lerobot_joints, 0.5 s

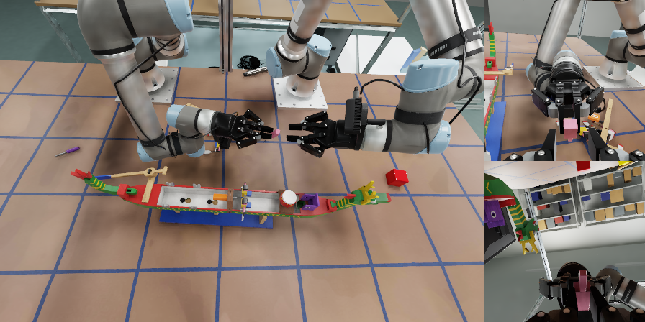R joints 108 -41 112 -264 -35 -161, 444 137 229, 29 95 12, -95 26 17, 15. L joints -70 -106 -98 -123 44 146, 464 192 260, -30 -88 -37, -95 26 16, 32. Camera 816 17 706, -50 7 -86, 2 100 6
{"right_j1.pos": 107.7, "right_j2.pos": -41.0, "right_j3.pos": 112.4, "right_j4.pos": -263.8, "right_j5.pos": -34.7, "right_j6.pos": -160.7, "right_grip.pos": 17, "left_j1.pos": -70.1, "left_j2.pos": -106.4, "left_j3.pos": -97.7, "left_j4.pos": -123.3, "left_j5.pos": 43.8, "left_j6.pos": 145.8, "left_grip.pos": 36}

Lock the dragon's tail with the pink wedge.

{"right_j1.pos": 107.7, "right_j2.pos": -41.0, "right_j3.pos": 112.4, "right_j4.pos": -263.8, "right_j5.pos": -34.7, "right_j6.pos": -160.7, "right_grip.pos": 0, "left_j1.pos": -71.6, "left_j2.pos": -105.5, "left_j3.pos": -99.7, "left_j4.pos": -120.8, "left_j5.pos": 42.8, "left_j6.pos": 144.1, "left_grip.pos": 36}
